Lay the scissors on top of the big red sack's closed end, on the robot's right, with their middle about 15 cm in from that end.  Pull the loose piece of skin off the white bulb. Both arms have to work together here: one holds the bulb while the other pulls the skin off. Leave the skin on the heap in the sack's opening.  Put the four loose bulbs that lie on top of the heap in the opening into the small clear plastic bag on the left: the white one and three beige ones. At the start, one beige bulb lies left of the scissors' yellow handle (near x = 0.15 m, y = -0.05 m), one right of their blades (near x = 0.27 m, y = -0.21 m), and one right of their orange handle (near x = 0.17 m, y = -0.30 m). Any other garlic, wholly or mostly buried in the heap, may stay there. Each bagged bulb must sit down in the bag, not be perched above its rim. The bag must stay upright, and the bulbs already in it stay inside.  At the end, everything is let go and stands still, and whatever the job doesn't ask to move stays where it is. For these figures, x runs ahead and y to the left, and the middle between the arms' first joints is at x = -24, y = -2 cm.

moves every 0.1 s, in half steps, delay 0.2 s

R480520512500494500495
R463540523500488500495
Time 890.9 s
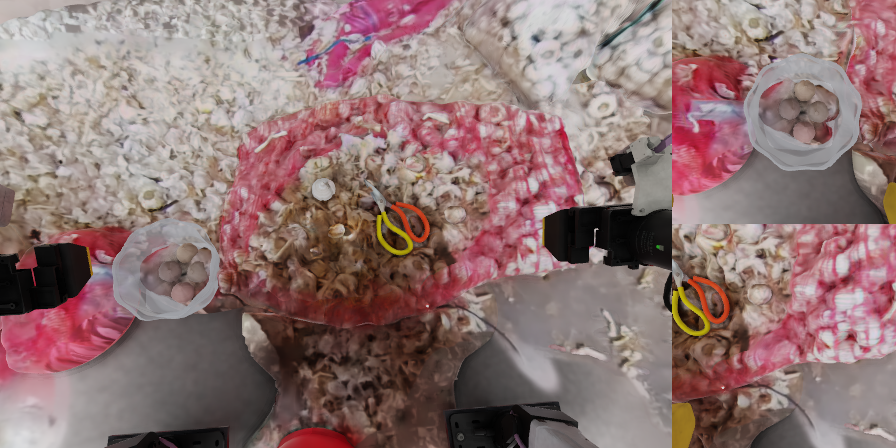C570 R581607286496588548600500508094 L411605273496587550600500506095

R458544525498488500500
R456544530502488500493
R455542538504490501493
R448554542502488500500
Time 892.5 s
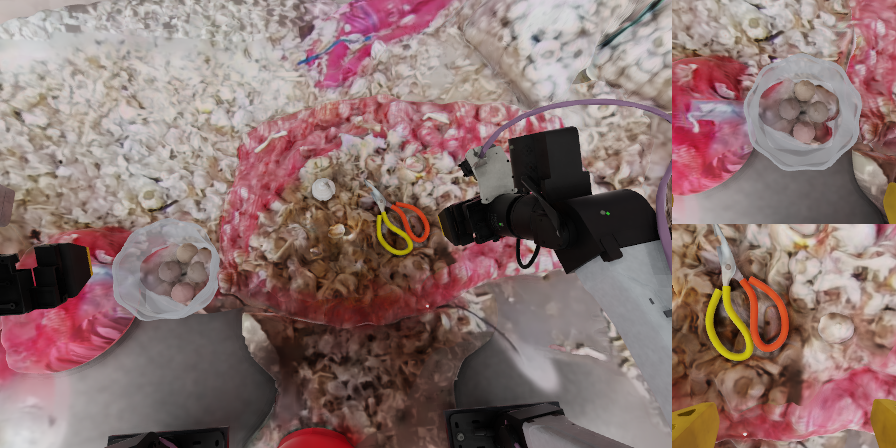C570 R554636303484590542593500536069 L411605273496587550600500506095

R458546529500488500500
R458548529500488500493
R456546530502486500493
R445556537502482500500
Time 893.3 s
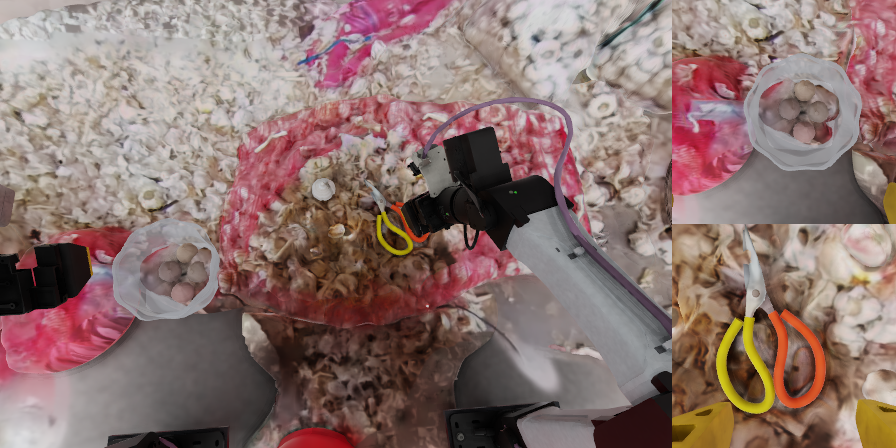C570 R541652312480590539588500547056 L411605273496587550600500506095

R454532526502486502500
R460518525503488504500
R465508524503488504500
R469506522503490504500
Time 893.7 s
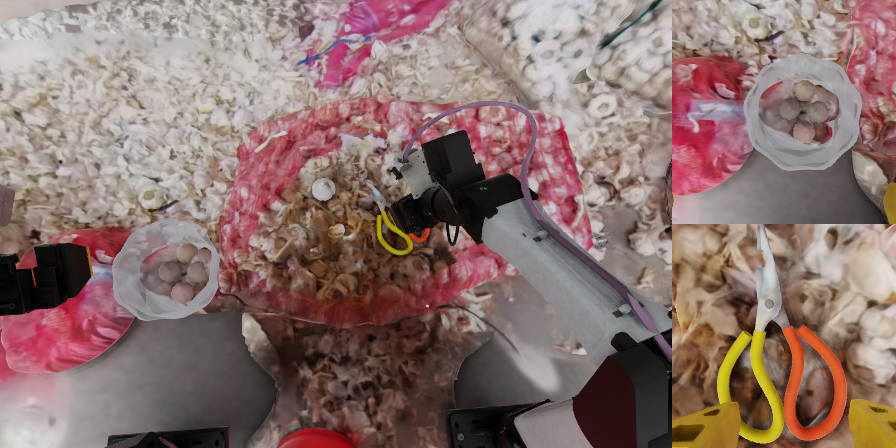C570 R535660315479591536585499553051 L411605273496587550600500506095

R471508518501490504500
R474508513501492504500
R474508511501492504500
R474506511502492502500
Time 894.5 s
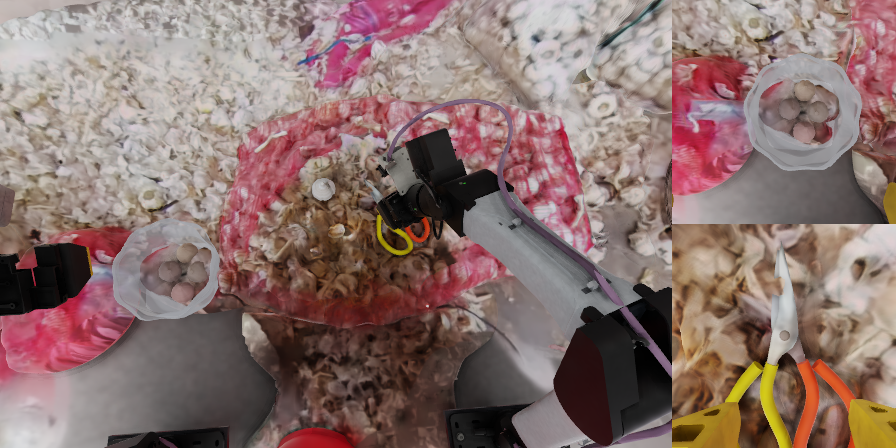C570 R530663318476590536582499557051 L411605273496587550600500506095

R487496504
R490498503
R490498501
R492500501
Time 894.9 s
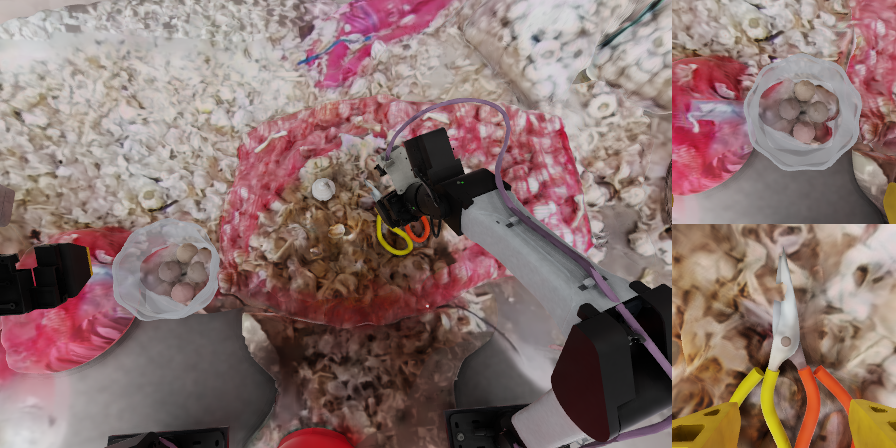C570 R530664319476590536582499557051 L411605273496587550600500506095

R494500501
R496500501
hold
hold
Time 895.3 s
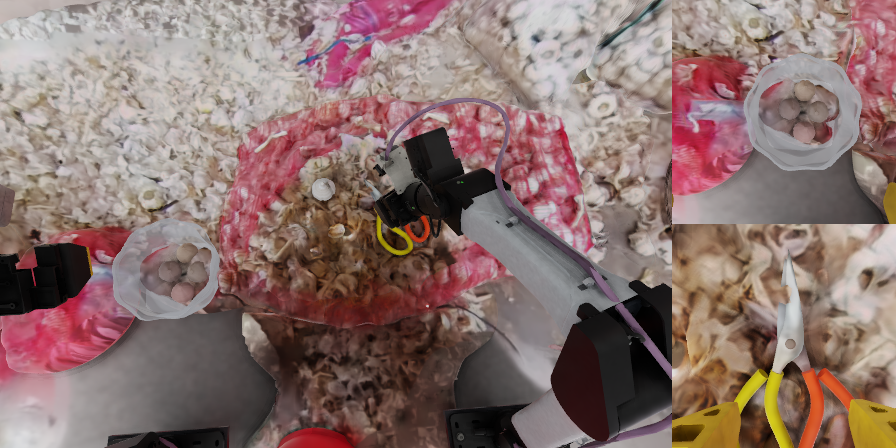C570 R529663319474590536581500558051 L411605273496587550600500506095

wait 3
R492526511
R485546520
R485550522
R487546520
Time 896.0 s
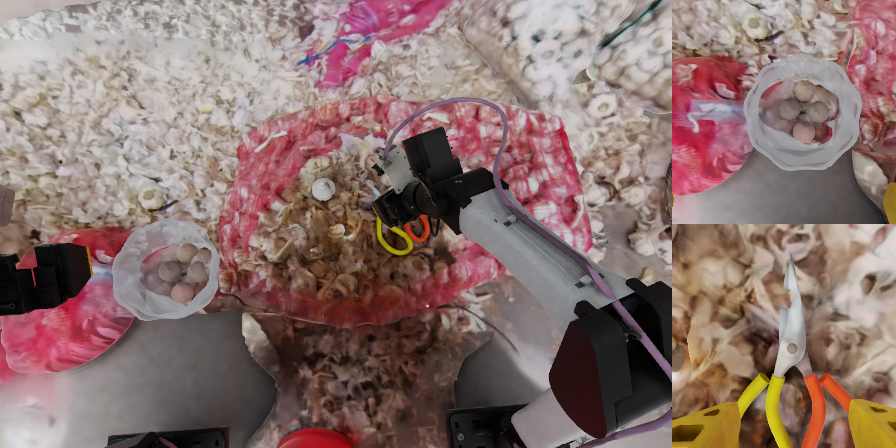C570 R528665320474590536581500559051 L411605273496587550600500506095

R489532523
R491520523
R491520521
R494518515
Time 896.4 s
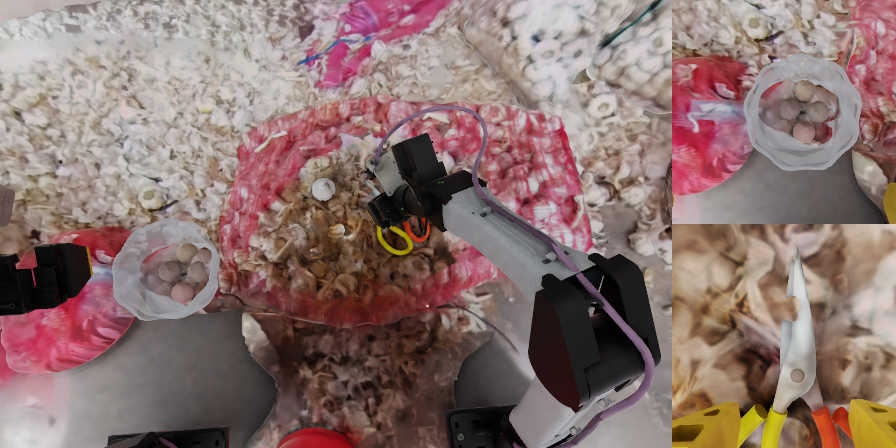C570 R526673322474590534581501559051 L411605273496587550600500506095

R496516514
R497512510
R497512510
R497512510
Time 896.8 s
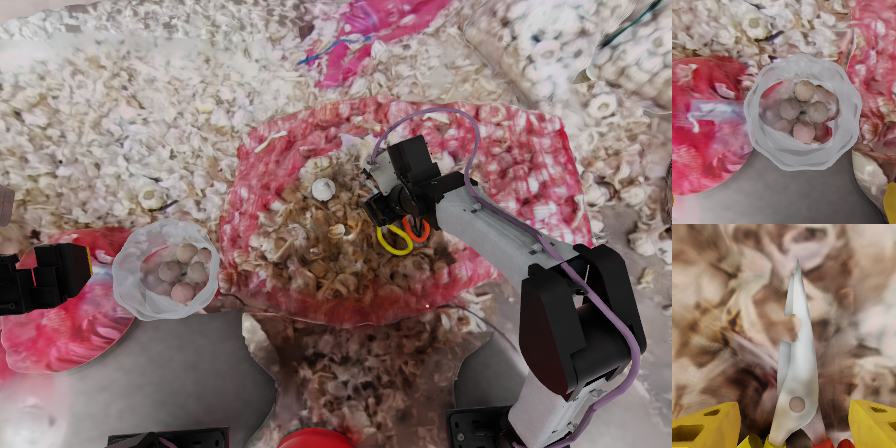C570 R525677324474590535580500560051 L411605273496587550600500506095

R497516510
R499516508
R501510506
R501506504
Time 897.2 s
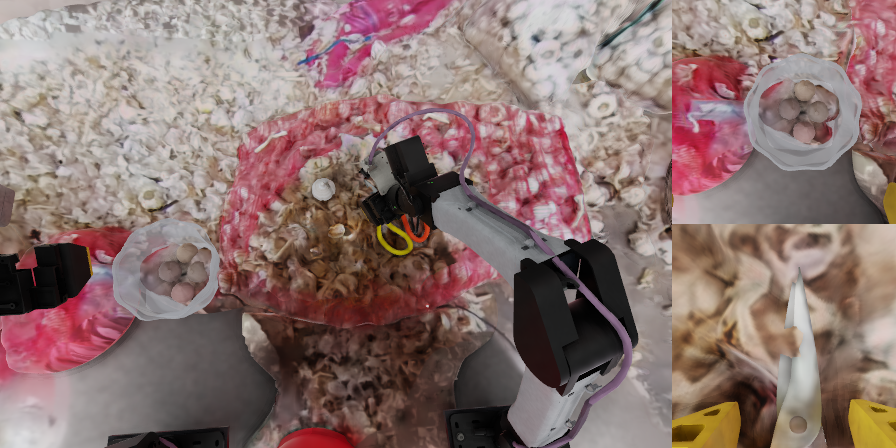C570 R524679325473590535580500560051 L411605273496587550600500506095

R502506502498502498484
R504506501498502498484
R504506499498502498491
R504506497
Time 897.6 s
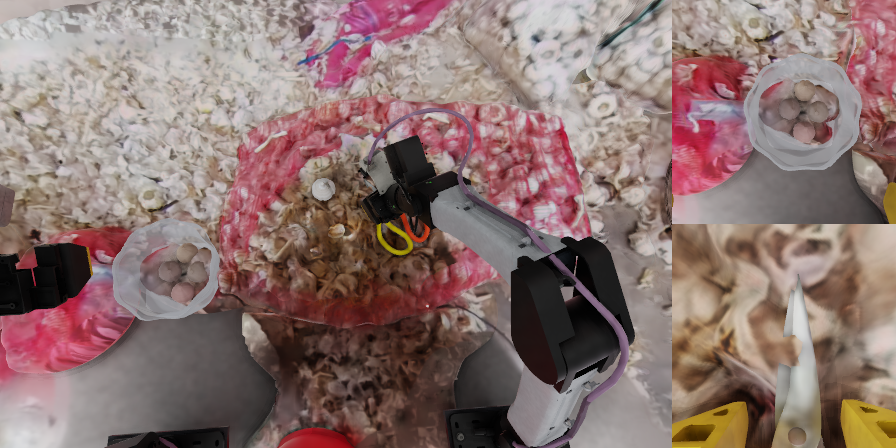C570 R523679326473589536580500560039 L411605273496587550600500506095

R506506497
R506506497
R504506497
R504504497
R504504497498502498466
R504504497498502500466
R503502496498502500477
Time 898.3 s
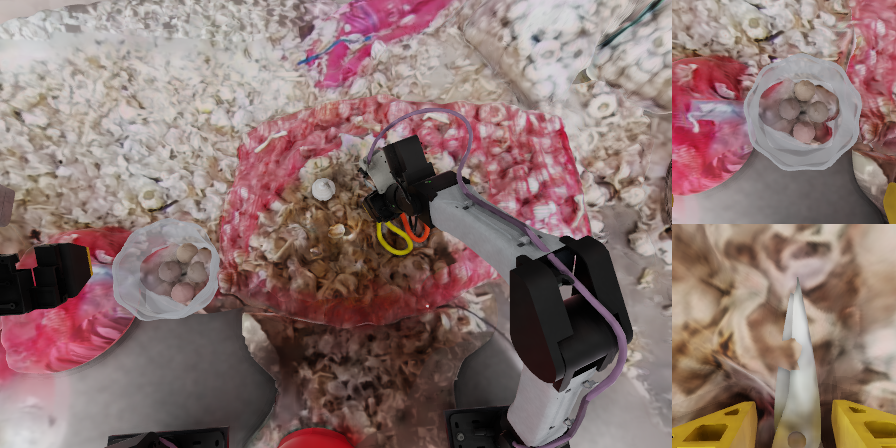C570 R523679327473589536580500560030 L411605273496587550600500506095

R503502496498502500477
R503502496498502500477
hold
hold
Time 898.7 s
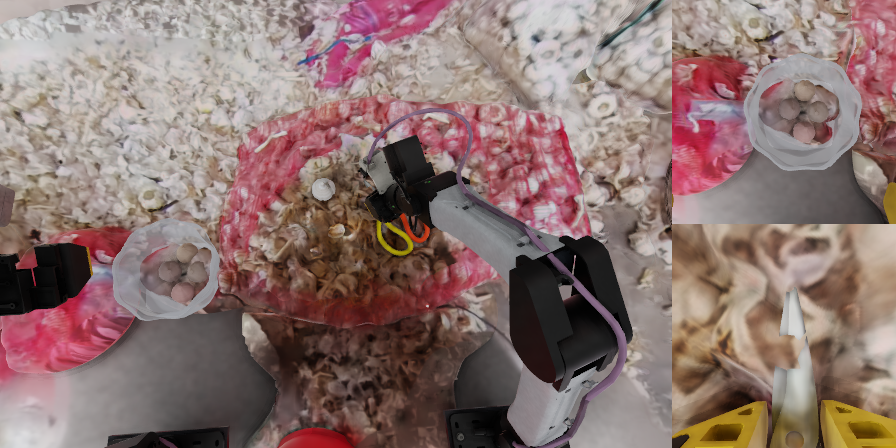C570 R523679326474590536581500559025 L411605273496587550600500506095

hold
hold
R510476487 L520512513497490494500
R519448476 L543526528496480487500
R522444475 L543528528494480485500
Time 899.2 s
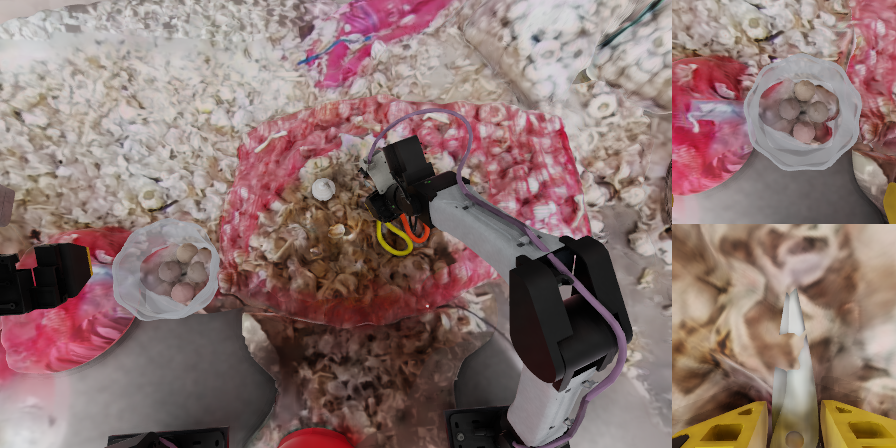C570 R524679326474590536581500559025 L411605273496587550600500507095

R533418482502500500490 L540534532494472483500
R542398500508504503490 L536530535496466483500
R554388505510506503490 L543532538496464483500
R564392517510510503490 L547534543494464481495
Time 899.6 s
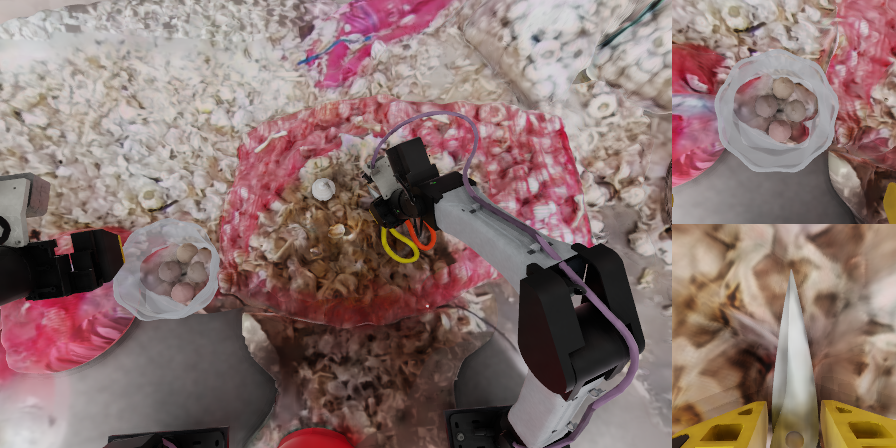C570 R527677321476592530581502558025 L419609277499589546599494513095

R565396527508510503490 L545536542494462481495
R566404533508510503490 L545536540494462481500
R570412534508510503490 L547536541494462481500
R575420530506512503490 L549534541494462481500
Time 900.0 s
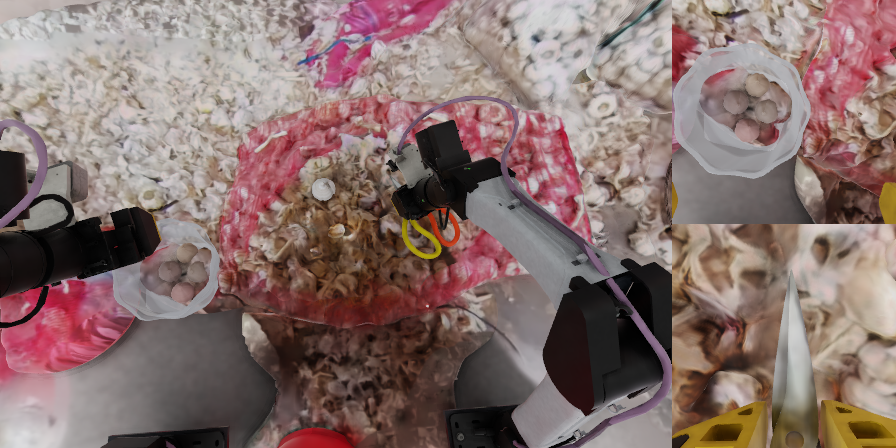C570 R538667323480593531586502551025 L428615283502591542595486527091

R573424528504510503490 L547536541494462481500
R575428530504512503490 L549534541496462481495
R575440530504512503490 L549530541496462481495
R575456526500512502490 L549530541496464481500
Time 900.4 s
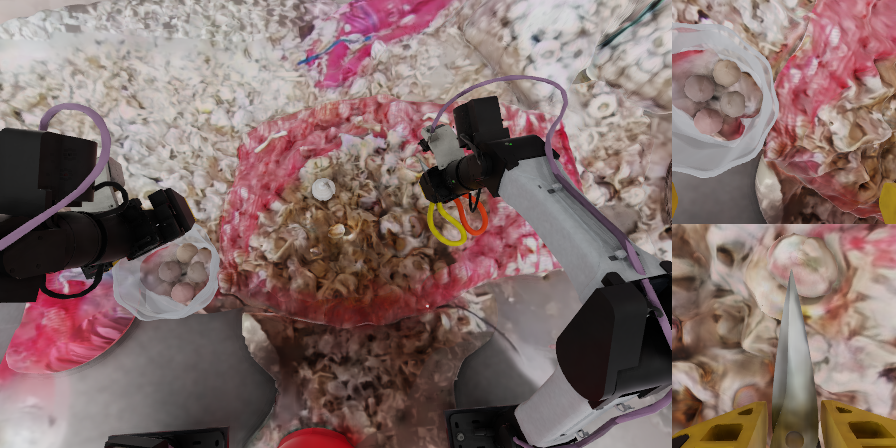C570 R551660327484593532590501543025 L437621289504592538588479542090

R577474524498512502490 L549530543496464481500
R579484525496512501490 L551526545496464481500
R579486525498512500490 L553522545499464480500
R579484529498512500490 L554520546499464480500
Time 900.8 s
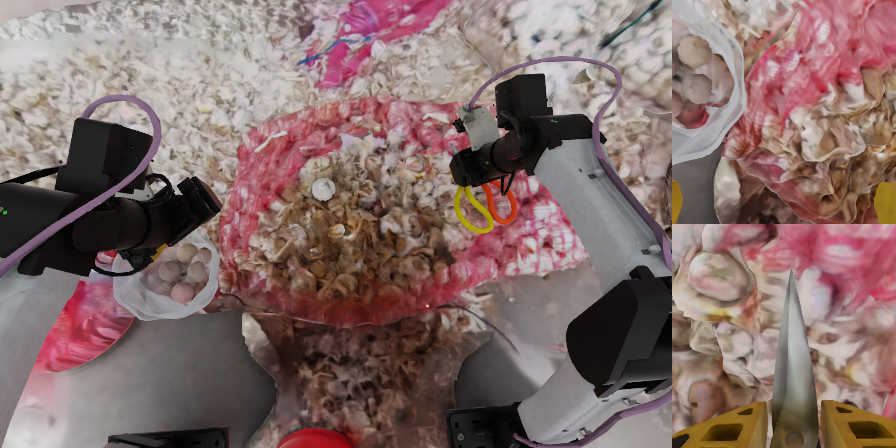C570 R564655332488594533594501533025 L445627294506594534579475556086

R581482529500512500490 L557524544497464479500
R581484529500512500490 L559524542497466479500
R579494527498514500490 L565528545495464477494
R573504526498514500490 L569530545493462475494
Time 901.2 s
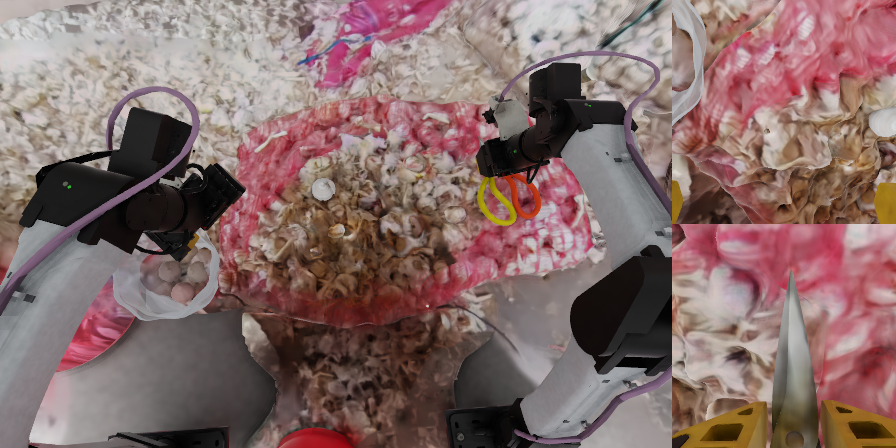C570 R578655336491595530597501524025 L453632300509594532567470568086

R556504521500510498490 L557524542495466477500
R538508517500508498490 L559526540495466477500
R526508516500508498490 L563528541495464477500
R518502518504508499490 L558524538495470479500
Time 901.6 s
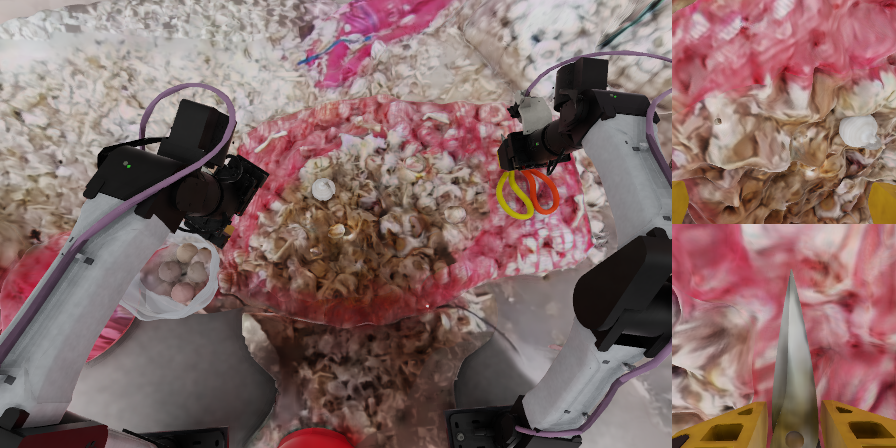C570 R589658339494596528599502516025 L463638306513594531552467579081

R516506518504508499490 L563530541493468477495
R514510518504510497490 L563532541491466477495
R514510518506510497490 L558526538493468479500
R512514518506508497490 L558528534493470479500
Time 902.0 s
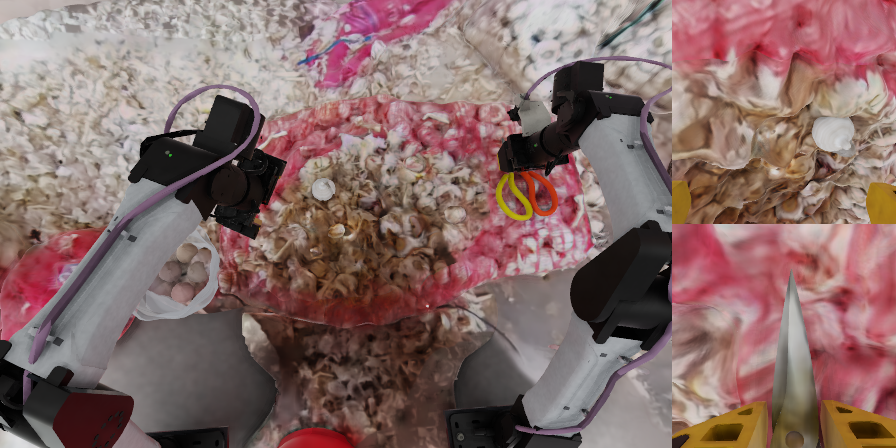C570 R590662339495597525599502513025 L471643312517594530536466587078

R508512515504506499490 L551526529492472481500
R508512515504506499490 L547522528494474483500
R506512515504504499490 L541520526494478485500
R506504513506504499490 L530516516495484489500
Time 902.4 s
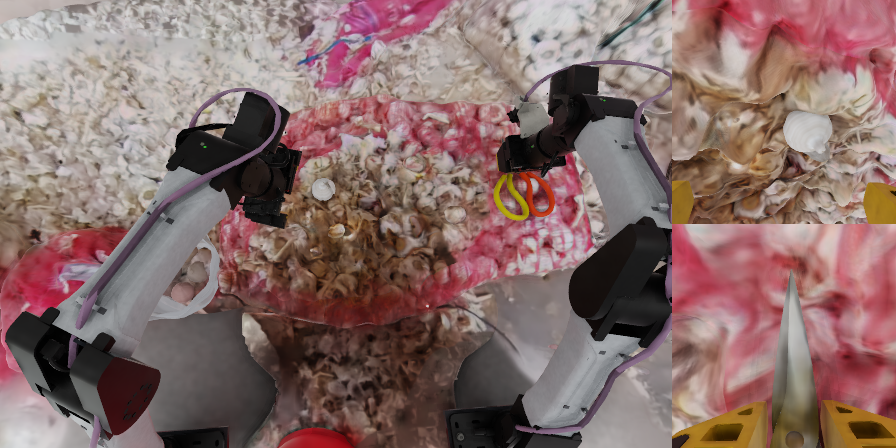C570 R591665340496597525600501509025 L480647317521593530520466592077

R504502513506502499490 L526514514495488489500
R504502513506502499490 L523512511495488491500
R504502513506502499490 L522512513495490491500
R504502513 L523514511495492493500
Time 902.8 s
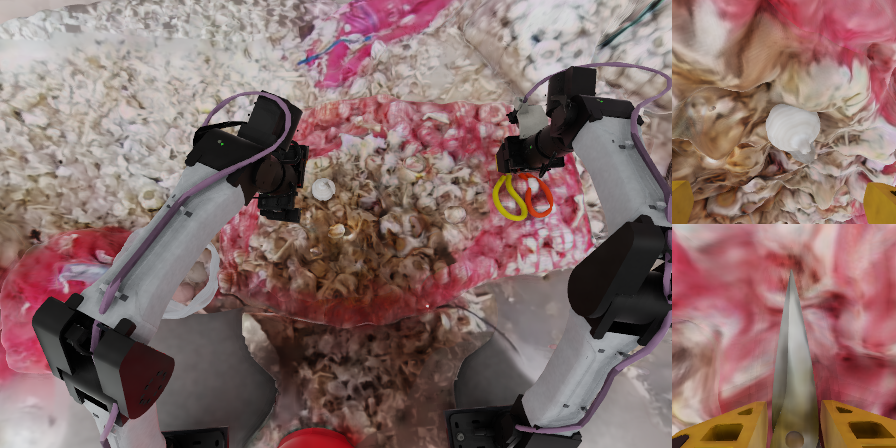C570 R591666340497597525600501508025 L484650320523592531511466593077

R502500512 L521514509495492493500
R502500512 L521514509495492493500
R502500512 L521514507497492494500
R502498512 L516512504497496496500
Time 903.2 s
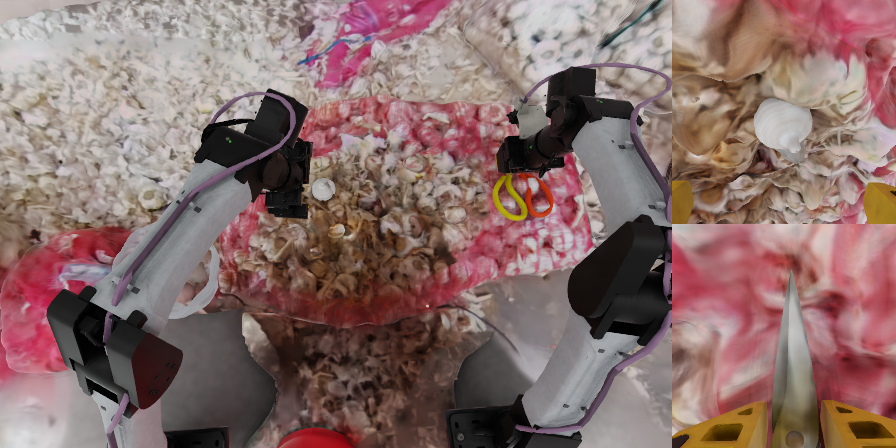C570 R591666340497597525600501507025 L486651322525592531506467594077

R502498512 L512510502
R502498512 L508510501
R502498512 L506510501
R502498512 L506508501
